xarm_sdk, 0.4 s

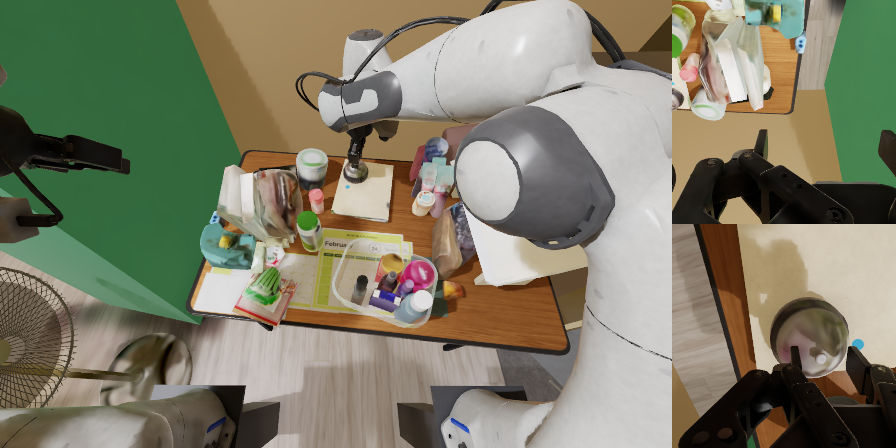R 665 -60 93, -1 -1 -100, -96 28 1, 42. L 351 349 409, 50 -1 -87, 4 100 1, 87. Camera 75 -3 708, 51 1 -86, 0 -100 -1
right.set_servo_cartesian([665.5, -59.7, 92.5, 179.6, -0.6, -106.1])
right.set_gripper_position(404)
left.set_servo_cartesian([350.8, 348.6, 409.3, 179.3, 29.9, 177.5])
left.set_gripper_position(848)

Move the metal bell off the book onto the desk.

right.set_servo_cartesian([667.9, -59.4, 83.4, 179.9, -0.2, -106.1])
right.set_gripper_position(294)
